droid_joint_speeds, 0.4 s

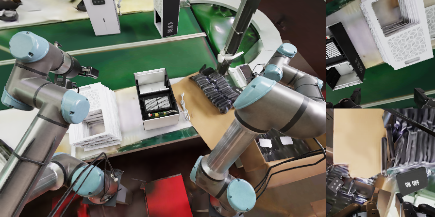R joints 59 -67 93 -117 -89 23, 602 -503 118, 2 1 -100, 80 60 2, 33. L joints 72 -126 113 -104 -82 -15, 376 360 412, 47 -1 -89, 2 100 0, 88. Camera -91 6 1000, 50 3 -87, 9 -100 1

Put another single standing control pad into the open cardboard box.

[-0.01, 0.00, 0.14, -0.16, 0.05, 0.01, 0.62, 0.00, 0.00, 0.00, 0.00, 0.00, 0.00, 0.00]
